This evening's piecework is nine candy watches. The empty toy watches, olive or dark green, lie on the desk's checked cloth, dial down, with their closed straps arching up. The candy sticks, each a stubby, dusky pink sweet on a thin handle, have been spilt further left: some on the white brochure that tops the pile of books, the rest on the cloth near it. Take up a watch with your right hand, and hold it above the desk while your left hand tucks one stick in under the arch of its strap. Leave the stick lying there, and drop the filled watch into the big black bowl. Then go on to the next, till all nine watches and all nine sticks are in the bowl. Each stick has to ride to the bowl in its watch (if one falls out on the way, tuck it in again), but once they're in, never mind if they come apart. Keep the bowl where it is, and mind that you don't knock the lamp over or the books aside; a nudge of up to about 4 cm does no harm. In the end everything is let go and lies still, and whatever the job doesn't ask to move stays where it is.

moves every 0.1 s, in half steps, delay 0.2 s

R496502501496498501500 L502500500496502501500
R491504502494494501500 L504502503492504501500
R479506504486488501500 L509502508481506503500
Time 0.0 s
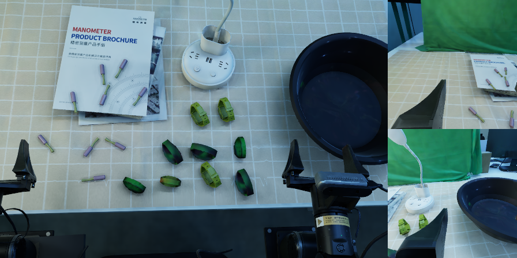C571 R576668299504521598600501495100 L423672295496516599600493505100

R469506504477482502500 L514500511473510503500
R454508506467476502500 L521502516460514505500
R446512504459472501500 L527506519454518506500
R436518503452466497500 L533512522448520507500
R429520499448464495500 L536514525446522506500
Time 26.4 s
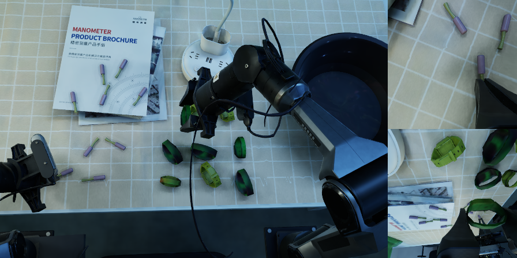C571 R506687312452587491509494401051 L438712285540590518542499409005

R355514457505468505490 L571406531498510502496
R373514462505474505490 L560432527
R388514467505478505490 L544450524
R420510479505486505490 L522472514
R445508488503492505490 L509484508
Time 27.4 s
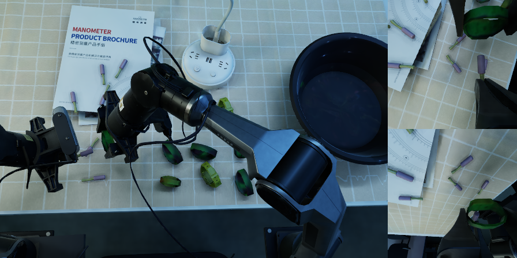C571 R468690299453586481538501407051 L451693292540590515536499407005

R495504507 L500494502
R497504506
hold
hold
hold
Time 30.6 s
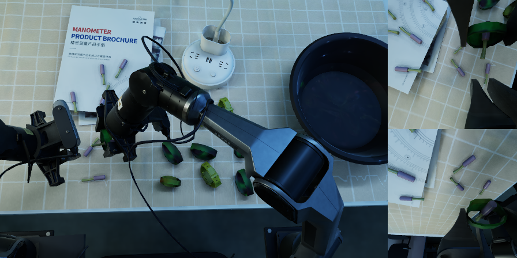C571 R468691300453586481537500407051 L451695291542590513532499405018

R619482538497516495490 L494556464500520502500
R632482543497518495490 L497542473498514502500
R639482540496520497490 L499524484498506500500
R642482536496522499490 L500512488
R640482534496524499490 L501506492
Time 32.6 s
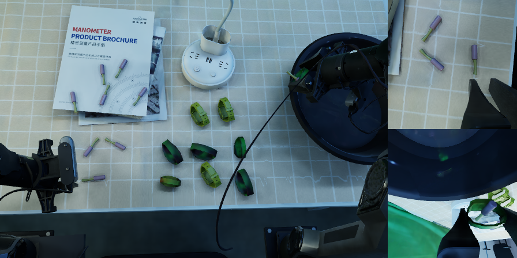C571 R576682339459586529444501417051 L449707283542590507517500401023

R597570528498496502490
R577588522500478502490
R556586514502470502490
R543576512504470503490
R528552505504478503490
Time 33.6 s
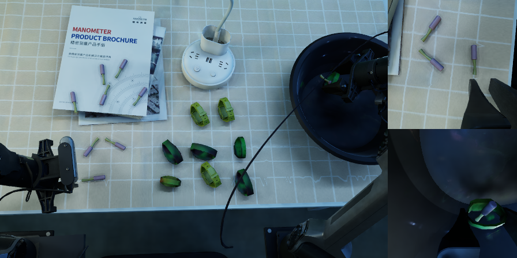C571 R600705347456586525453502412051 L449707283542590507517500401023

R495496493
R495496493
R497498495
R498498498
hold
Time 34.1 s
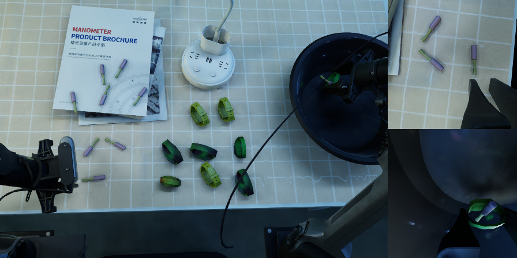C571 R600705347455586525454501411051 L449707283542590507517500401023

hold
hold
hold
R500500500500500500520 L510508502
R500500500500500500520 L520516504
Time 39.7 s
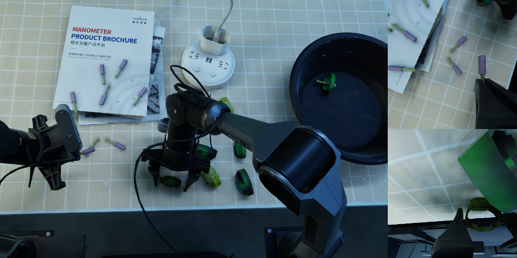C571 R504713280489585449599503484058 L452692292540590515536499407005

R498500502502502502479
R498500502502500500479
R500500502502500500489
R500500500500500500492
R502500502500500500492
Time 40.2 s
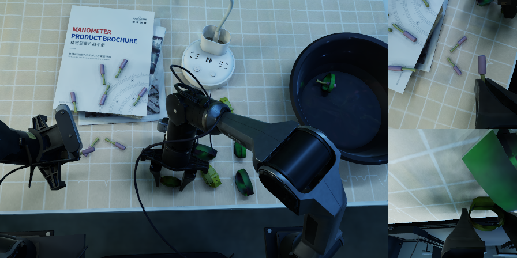C571 R503713281488585449599504483046 L452692292540590515536499407005

R500500502502500500492
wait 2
R500484502504502503490
R500466502508502503490
R477446512512520502490
R460434521514538499490
R433438532513558498490
R417444542511570498490
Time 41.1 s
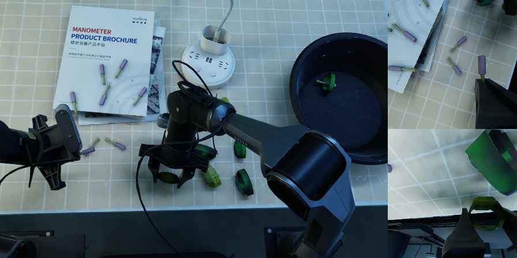C571 R501708282483587454597507477046 L452692292540590515536499407005

R410452547504576499490
R408452546500578502490
R410456545493578505490
R413462541489576506490
R422468537487566506490
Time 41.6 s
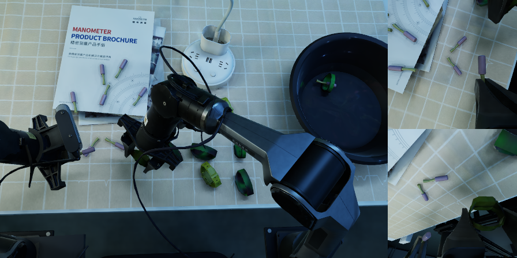C571 R482696293464590474572509431046 L452692292540590515536499407005

R433472530487556506490
R452482520487540506490
R467488512489528504490
R481496505493516503490
R490498500496508501490
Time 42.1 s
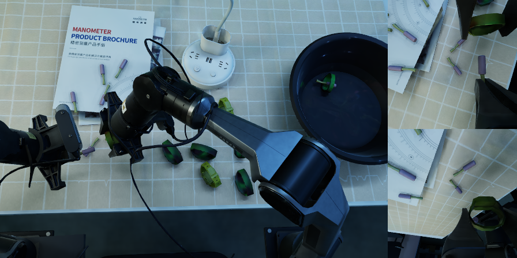C571 R469691299453587484542506410046 L452692292540590515536499407005

R494500499
R496500497
R496500497
R496500497
hold
hold
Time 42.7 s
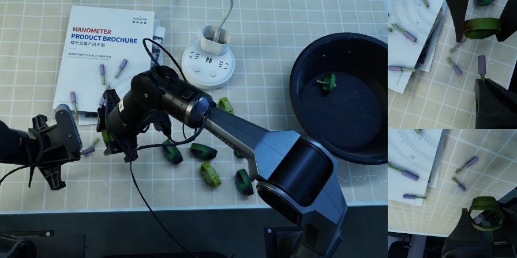C571 R468690300452586485538505407046 L452692292540590515536499407005

hold
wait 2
L505488507500498498496
L512476514500496498496
L531476522
L548486525
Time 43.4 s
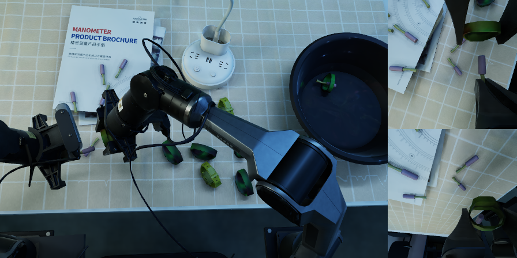C571 R467690300452586485537504407046 L453691293540590515537499407005

L559500523
L560506525498496500496
L549508523
L535510521
L520508514
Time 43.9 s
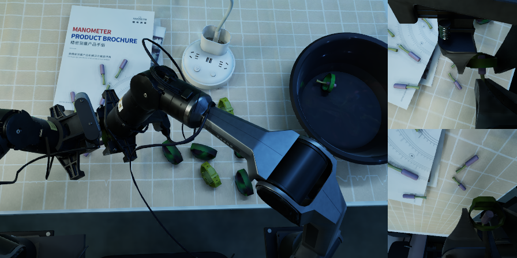C571 R467690300452586485537504407046 L462688297541590514537498407005

L510506510
L505504507
L503504507
L503504507502500500515
L503504507502500500515
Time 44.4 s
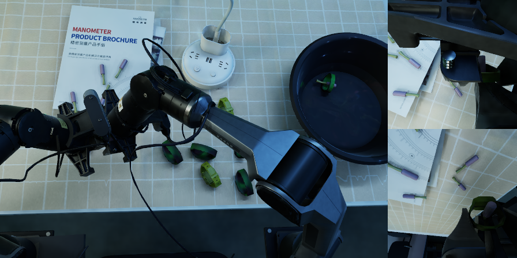C571 R467690300452586485537504407046 L465689298541590515538498408005

L501504504502500500511
hold
hold
hold
hold
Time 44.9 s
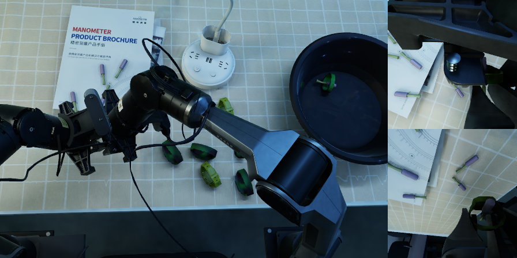C571 R467690300452586485537504407046 L465689299540590516539499408019

L487498494
L472498489500502500500
L441500477500496502500
L417502462497490504500
R515500505 L432528463493470507500
R531498508500502498490 L455554469490450510500
R567494514499506496490 L475572481492436509500
R597488524499508496490 L479574494497428508500
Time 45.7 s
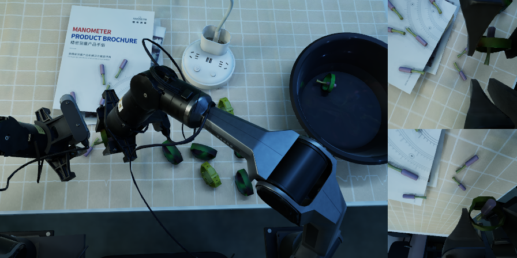C571 R468691300452586484537504407046 L454693295535592519550499414019

R624484533497512495490 L484566499500436502505
R638484534497514495490 L486560499498444498505
R644482533496518497490 L488544498498462498500
R647482531498520498490 L491532496498474498500
R645484529498524500490 L493518495498486500500
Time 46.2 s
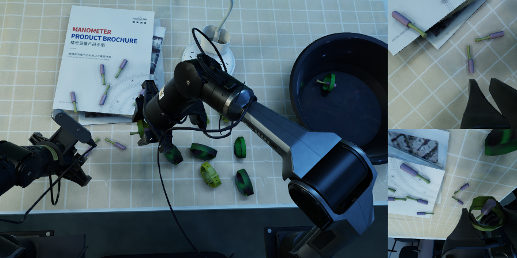C571 R492688307453587488527501404045 L452705294522593531581500442023

R645484529500526500490 L495512495498492500500
R646484527500528502490 L495508493
R646484527502530502490 L493506493
R644486526504532503490 L494506491
R642486526504534503490 L494508491
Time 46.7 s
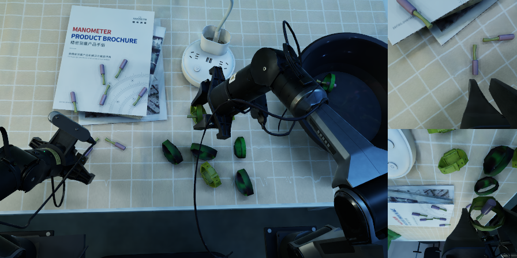C571 R521684315451587498506501400045 L452707294521592532585499447023

R642488526504536503490 L495506493
R642490524504540503490 L497502495
R640492524502544500490
R640494524500546500490
R640498524500548502490
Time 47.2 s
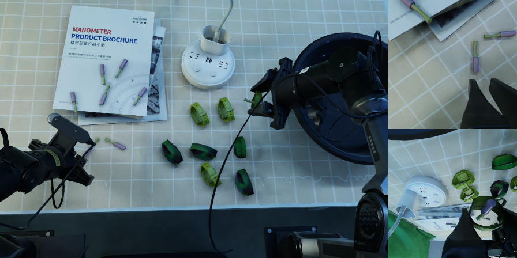C571 R548682322451586514480504402045 L451708293520593531585499447023

R641498528500548500490
R637514529500540500490
R631528528500532500490
R606564521500514500490
R582590519500498500490
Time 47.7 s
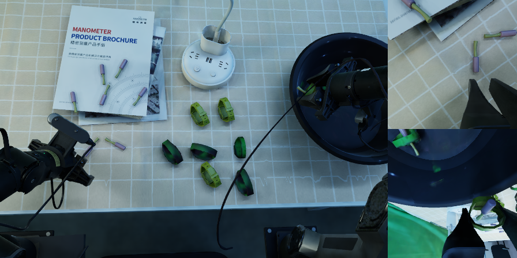C571 R577682329458586529449504414045 L451708293520593531585499447023

R556596514502486498490
R541590510504482499490
R528566505504486499490
R518550501502490498490
R511528498
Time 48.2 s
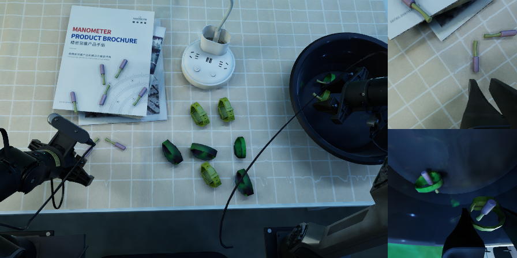C571 R591700332456586527452504412045 L451708293520593531585499447023

R507516497
R505508495
R505506495
R505506495
R505506495
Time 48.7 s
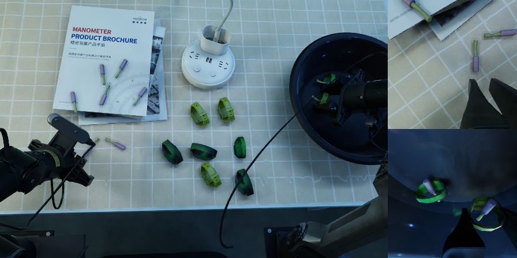C571 R591703333456586527454505411045 L451708293520593531585499447023

R503506494
R501504496
hold
hold
hold
R500500500500500500519 L504508509
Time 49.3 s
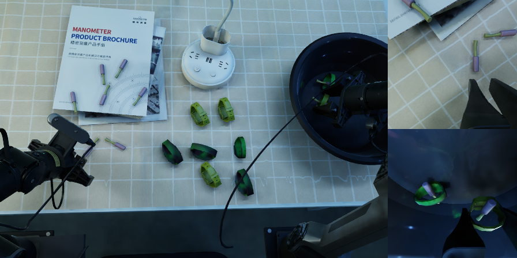C571 R592704332456586527454504411045 L451708293520593531585499447023

R500500500500500500519 L511514518
R500500500500500500513 L517528528
L525534539
R498482500 L522530537
R498464500502498500500 L517524528
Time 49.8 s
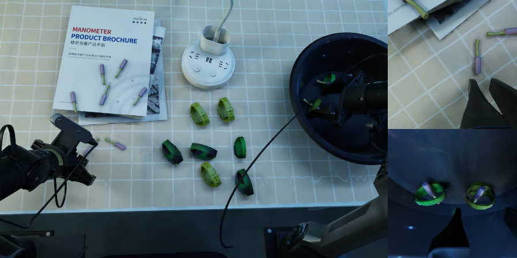C571 R592704332456586527454504411063 L452712294519594529585499447023

R475424491511494494500 L511514518
R454388485521488488500 L508506514
R414386470523476486500 L504504509502502500496
R380402458521466488500 L503504507
R354440445514458492506 L503504507500500500478
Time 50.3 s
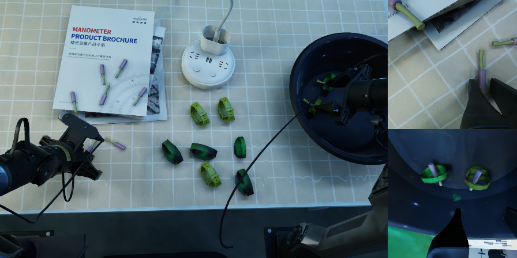C571 R589692332459585533457514411063 L454714297520593531585499447023

R344464441507452495506 L505504507500500500480
R341486438500446498505 L503502505500500500493
R343494439498442498500 L501502504500500500493
R345508437494438499500 L500482502500500500493
R347518437492436499500 L500462502
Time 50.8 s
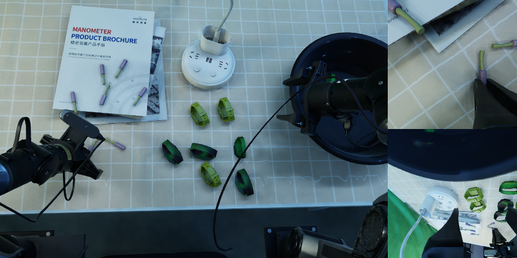C571 R555682321452584524491523403070 L454714298520593531585500447009

R353536438484438497500 L499430494499520504493
R356552441478438496500 L500402488499540504493
R363562450479442494506 L498408475500564502493
R366568453479444492506 L498424467498576498493
R383562460485454491500 L502440468501576492493
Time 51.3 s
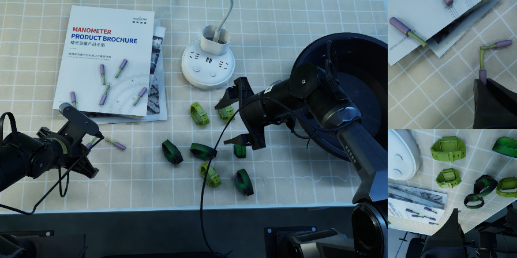C571 R524690308448585491535511407072 L454703297522594526574501433009

R398554467489460492500 L503448470504570487493
R427536478495472495500 L504458478506550487493
R450524487499482496500 L507466483506536487493
R473510493500490498500 L506476491504518491493
R486502499 L505482495503510492493
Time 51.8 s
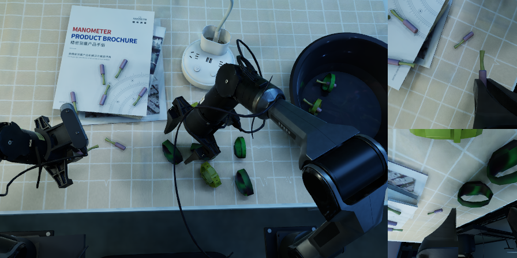C571 R506701300457585470558501418075 L452696293535592515541498409009

R493498503 L505484497503504494493
R495496503 L504486499
R495496503 L504486499
R497498504 L505486497
L504488499
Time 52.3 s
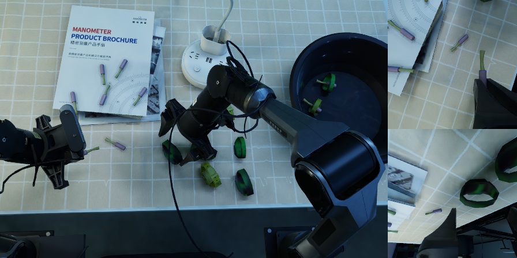C571 R503702300458585470560501420075 L453694293539591514536499407009

L502492498
L502496500
hold
hold
hold
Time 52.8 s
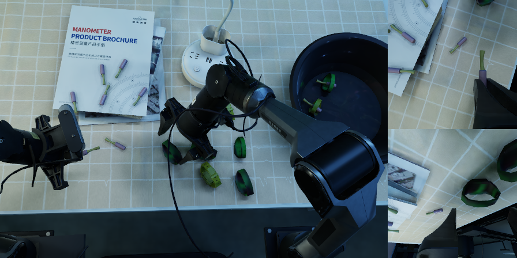C571 R503702300458586470560501420075 L453693293540591514536499407009

R497512495
R494522491
R494540491
R498550491
R499546492
R499538494
R499522496
R499512496
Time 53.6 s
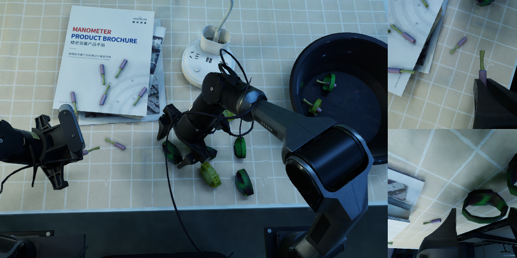C571 R503710299459586470560501420075 L453693293540591514536499407009

R499504496
R499504496
R501502496
hold
hold
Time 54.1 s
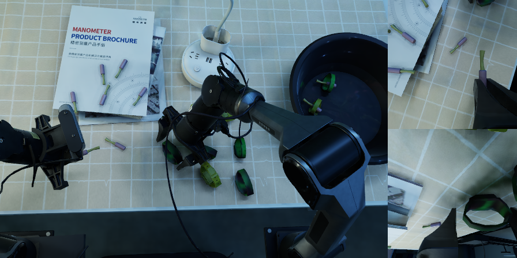C571 R502712299458586470560501420075 L453693293540591514536499407009

R500500500500500500477
R500500500500500500477
R500500500500500500487
R500500500500500500492
R500500500500500500492
